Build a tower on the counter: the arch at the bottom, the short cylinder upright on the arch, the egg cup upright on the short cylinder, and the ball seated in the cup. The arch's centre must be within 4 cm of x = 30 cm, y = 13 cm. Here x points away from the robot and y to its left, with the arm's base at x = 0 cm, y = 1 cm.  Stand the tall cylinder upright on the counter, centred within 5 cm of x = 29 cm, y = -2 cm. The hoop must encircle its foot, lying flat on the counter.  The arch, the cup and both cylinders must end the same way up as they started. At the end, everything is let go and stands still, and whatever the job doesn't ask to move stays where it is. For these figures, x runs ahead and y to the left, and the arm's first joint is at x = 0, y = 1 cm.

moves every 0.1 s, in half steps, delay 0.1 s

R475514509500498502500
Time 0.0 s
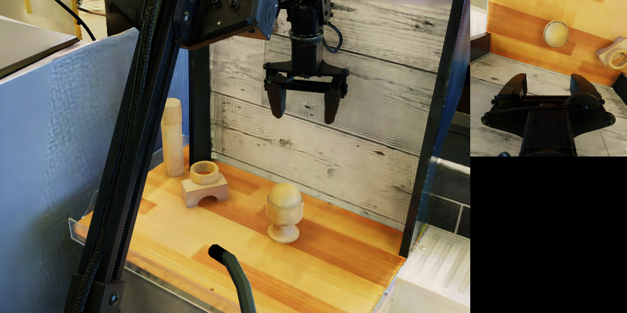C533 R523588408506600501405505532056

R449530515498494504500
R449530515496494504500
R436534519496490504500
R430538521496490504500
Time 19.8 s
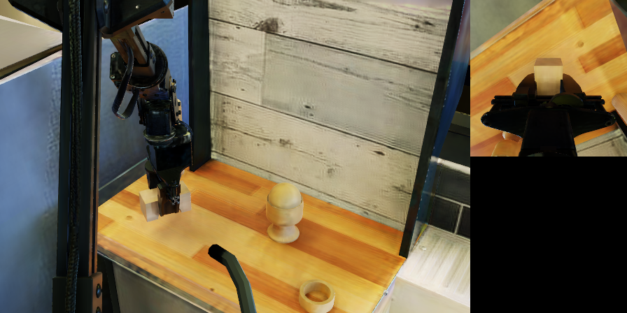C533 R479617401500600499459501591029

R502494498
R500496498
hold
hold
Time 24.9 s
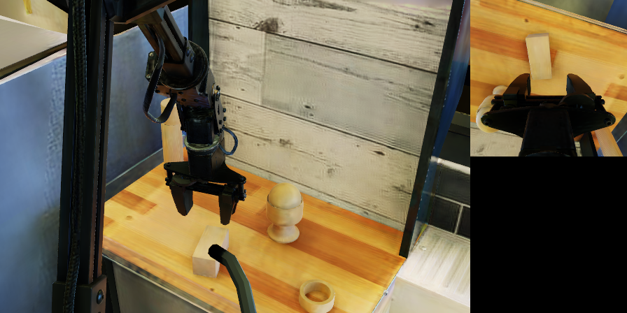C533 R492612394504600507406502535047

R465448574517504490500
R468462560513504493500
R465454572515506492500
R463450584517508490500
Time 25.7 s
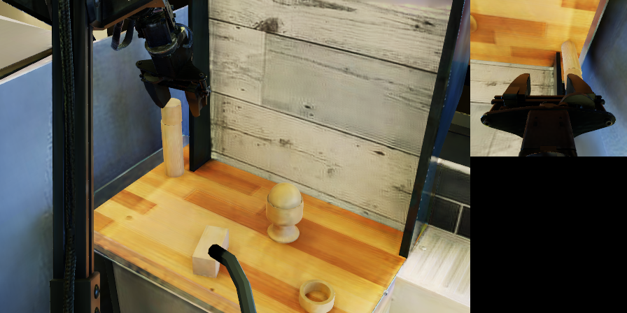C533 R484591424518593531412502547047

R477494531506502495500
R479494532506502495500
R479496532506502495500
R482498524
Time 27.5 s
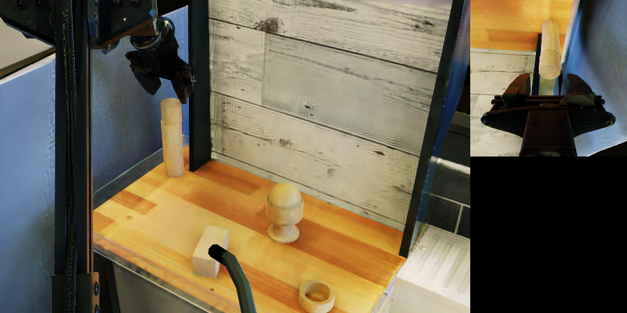C533 R479593434522590537413501550047

hold
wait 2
R500512500
R500528498
R498538496500500500500
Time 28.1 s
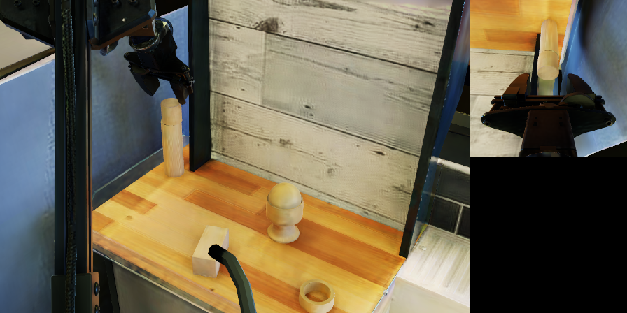C533 R479594435522590538413501550047

R500538496
R500530498
R498522498
R500512498500500500470
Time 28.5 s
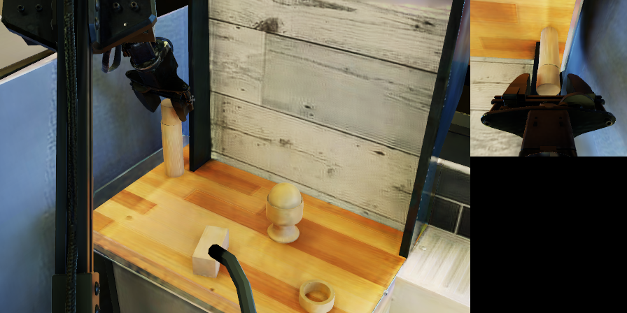C533 R479600434523590538414501550047

R500506498500498500470
R500502498500498500483
R500502498500500500490
R500502498500500500490
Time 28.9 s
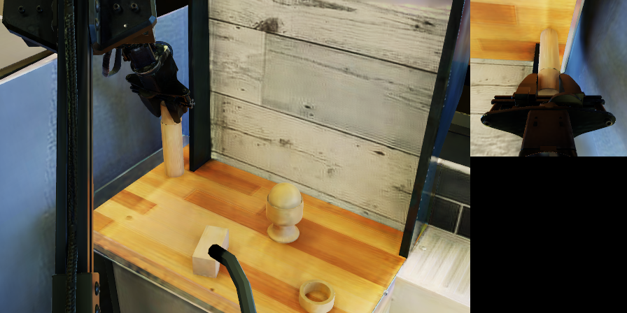C533 R479601434523590538413500550028

R500500500500500500491
R498480498
R496460498500500502490
R496444500
R498432504
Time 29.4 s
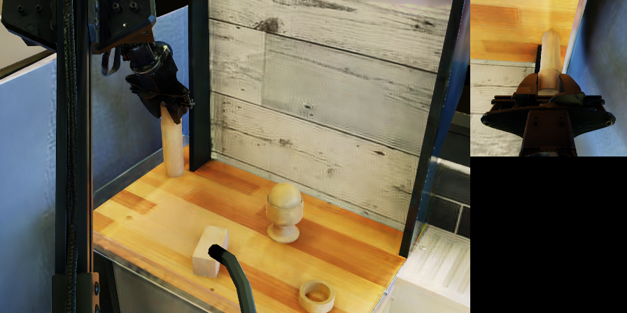C533 R479601433523590536414502550028

R499446506
R499466506
R498482504
R498488504
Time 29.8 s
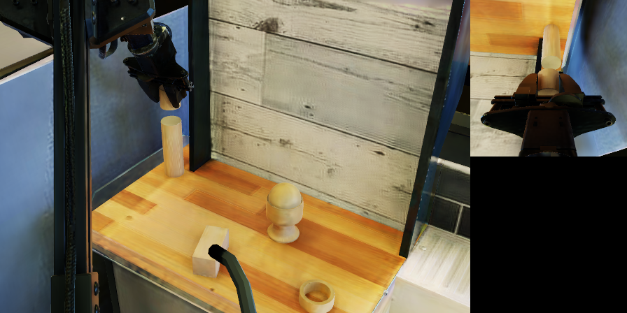C533 R479595433523590536414502550028

R498486502
R498486504
R498490504
R498492502
R500496500
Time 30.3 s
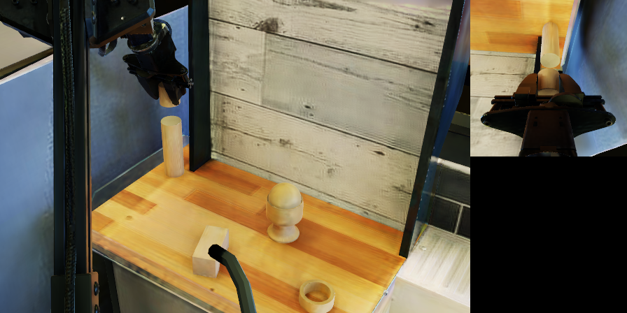C533 R479594434523590537414501550028

hold
hold
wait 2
R514510476500490500490
R527522451500480500490
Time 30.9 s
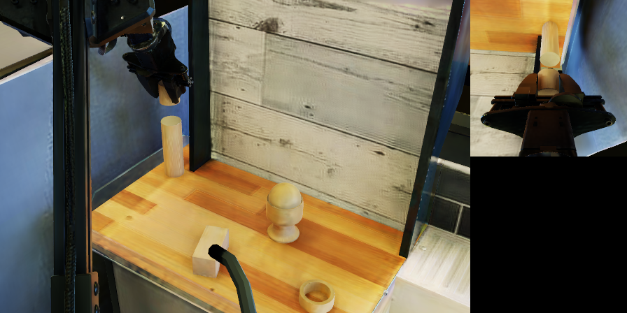C533 R479593433522590538412501548028

R528514459500488502490
R533510454502488500490
R534516444502480500490
R532518440498482500490
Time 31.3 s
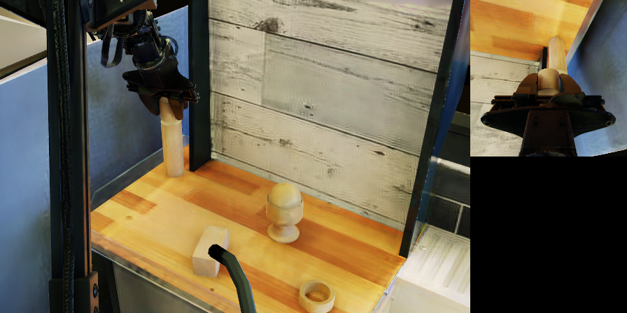C533 R480597425515590541406501533028

R534514442500482500490
R536516436502480500490
R532516442502484500490
R534516442500484500490
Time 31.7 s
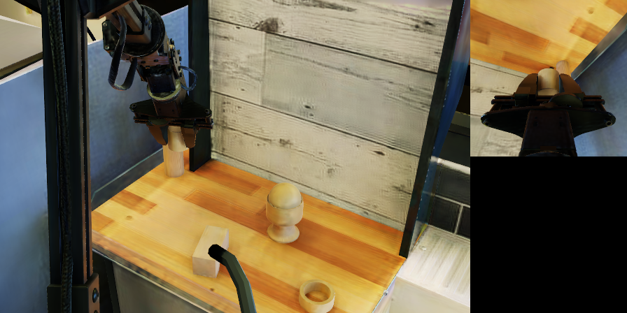C533 R484600413508590543401501516028

R536520436500480500490
R534520442500486500490
R536520442500486500490
R536524436500480498490
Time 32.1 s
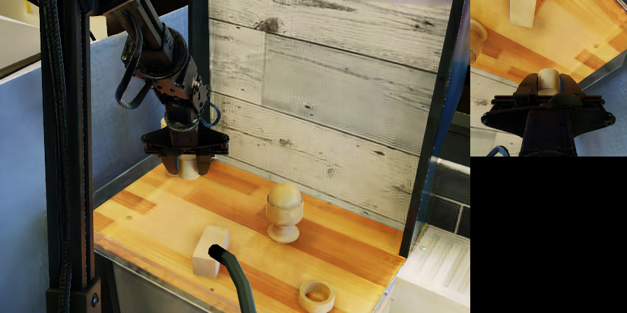C533 R487604401498590544400501495028

R534524442498488500490
R533528450498492500490
R527532455498490500490
R526532457496492500490
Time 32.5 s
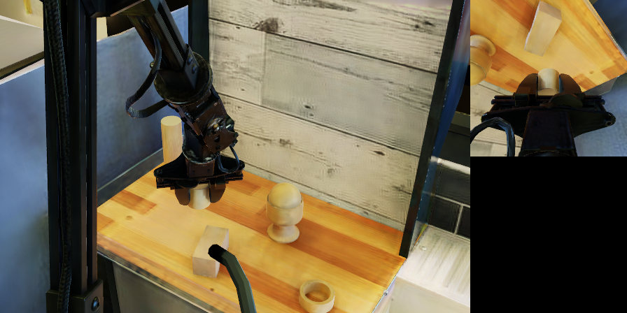C533 R491608393492590544402501482028

R522530463494496501490
R517524470494500501490
R512524479496502500490
R508528485496500500490
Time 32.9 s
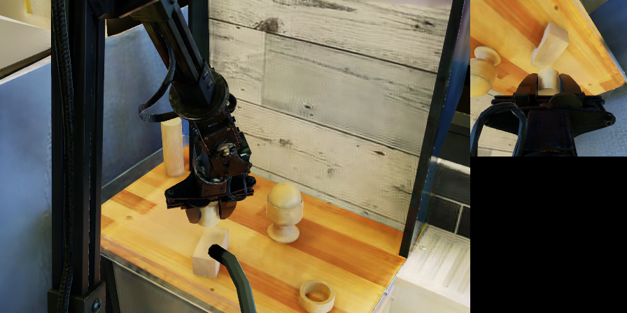C533 R493610389491589544403501476028

R508532483494500501490
R508530483494502501490
R508528485494502501490
R507526485494502501490
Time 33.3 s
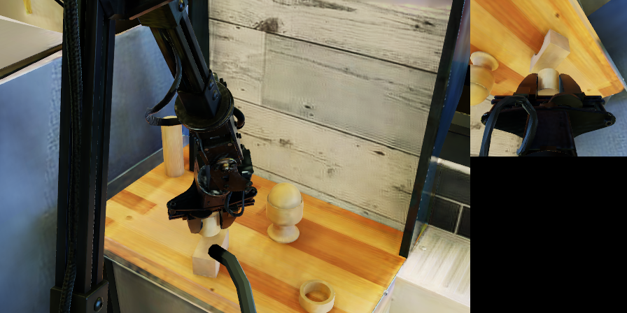C533 R493613388489589544404501474028

R507524485494502501490
R507518487494504499490
R507516487494504499490
R505512489
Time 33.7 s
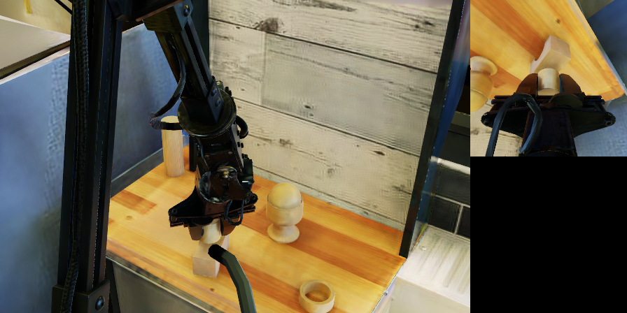C533 R494615388489589543404501473028

R505512489
R505512487
R505512489
R503508492
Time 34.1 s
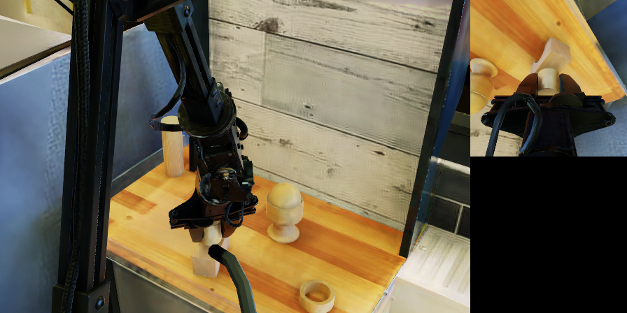C533 R494616387489590543404501473028

R504504496
R504502498
hold
hold
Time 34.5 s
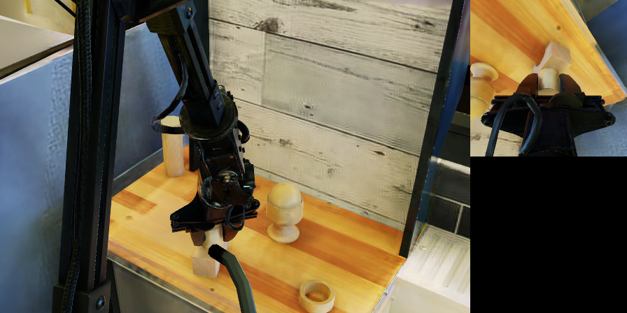C533 R494617386490590542403501474028

hold
hold
R500500500500500502521
R498500498500500502521
R500500500500500500514
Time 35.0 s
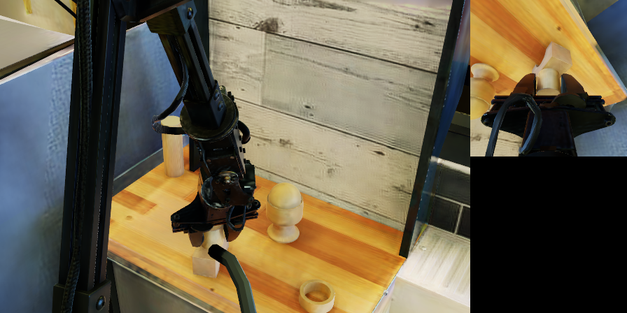C533 R494617386490590542403501475040

hold
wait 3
R500464504502498500500
R499430508506496499500
R494428523508502497500
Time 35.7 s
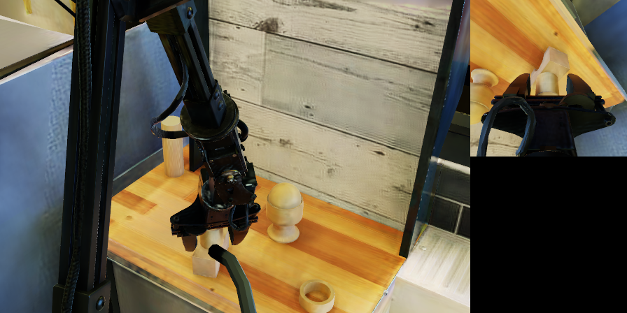C533 R494615385489591539403499475047

R489440531508510497500
R477458549504516498500
R469462568502524498500
R462464578502520498500
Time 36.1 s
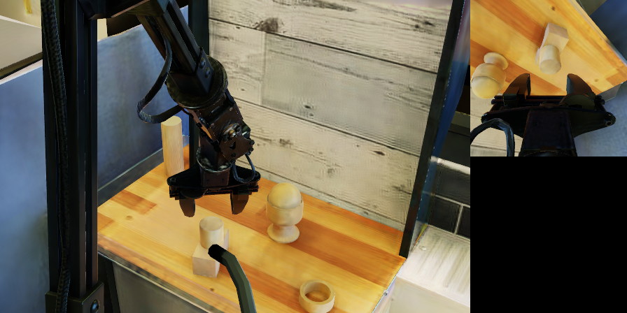C533 R494606390496591541400500491047

R460470577502518498500
R468480558502512498500
R467486554500514498500
R468482564502522500500
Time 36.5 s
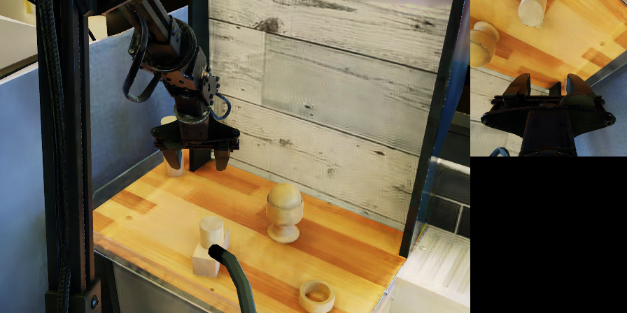C533 R490600403504591542400501508047

R470484557502514498500
R466488556500514498500
R467486566500522500500
R468488556502516500500
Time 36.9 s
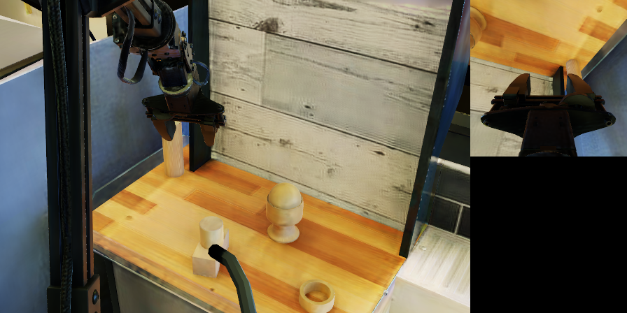C533 R487597414512591541403501526047

R468494556502516498500
R470494557500520498500
R470496557502516500500
R471504545500512500500
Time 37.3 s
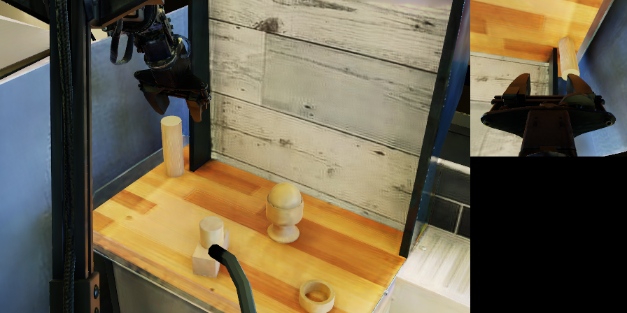C533 R483595425518590539408501540047

R476508537500512500500
R481510530500510498500
R482506522500506498500
R486510516
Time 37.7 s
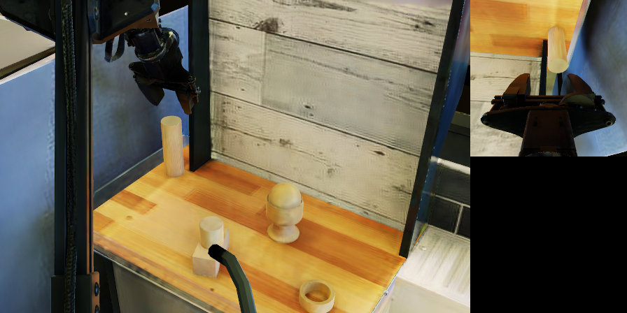C533 R481596432522590537413501549047

R487512509502500500500
R491514507
R491510507504500500500
R489510509
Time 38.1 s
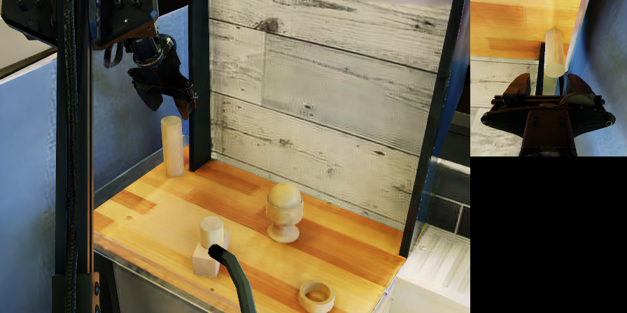C533 R480599433523591536413502550047

R489508507
R490504505
R490500505
R491494507
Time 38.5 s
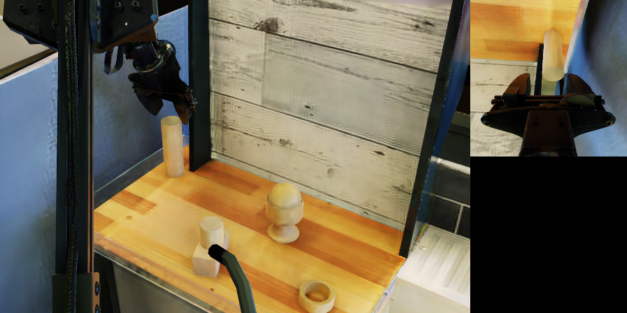C533 R480601433523590536414501550047

R490496505
R490496505
R490496505
R492496505
R496496502
hold
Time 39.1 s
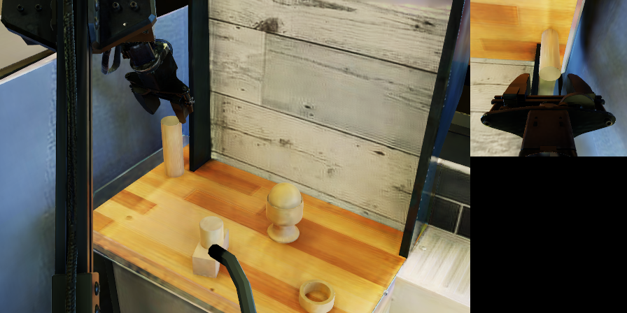C533 R479601434523590537413501550047

hold
R500518498
R499540494
R499548494
R497552492
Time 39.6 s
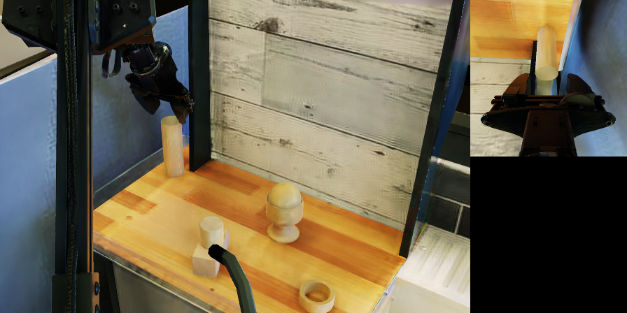C533 R479603435522589541413499550047

R499542492
R499532494
R501518494496500500471
R501510494498500500471
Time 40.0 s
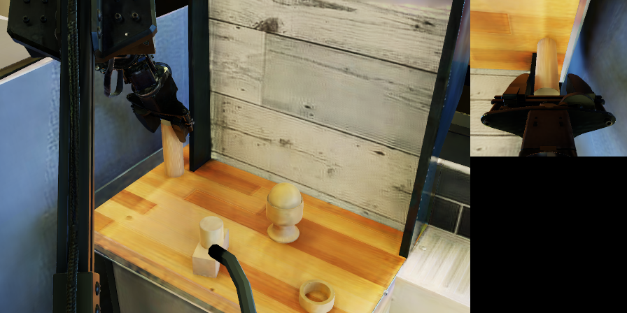C533 R478609435523589540413500550042

R499506494498500500483
R502504496498500500490
R501504494498502500490
R501504494498502500490
R500484496
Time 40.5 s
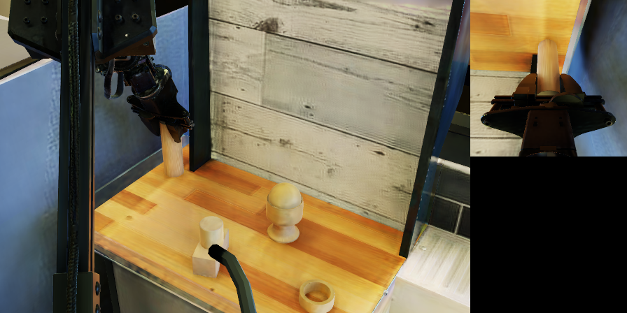C533 R478610435523589540413500550030

R498462498498500504490
R498446498
R498432502
R500448504
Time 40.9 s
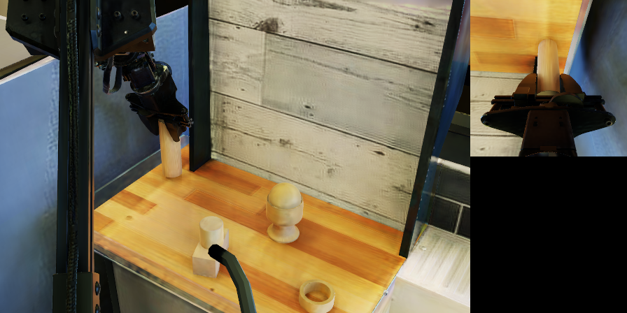C533 R478607433522591535413501550030

R501466508506500499490
R501480506
R501484506
R499484506
R501484506
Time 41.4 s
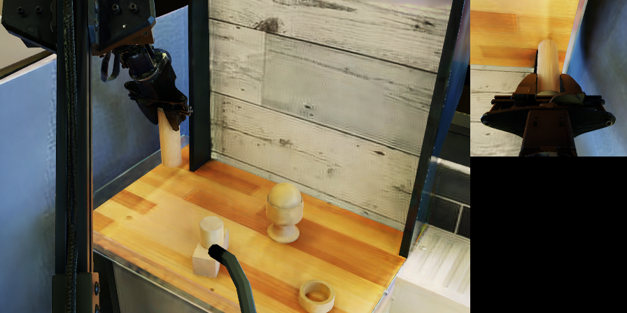C533 R478604433522591536414501550030

R498488502
R500492502
R500494502
hold
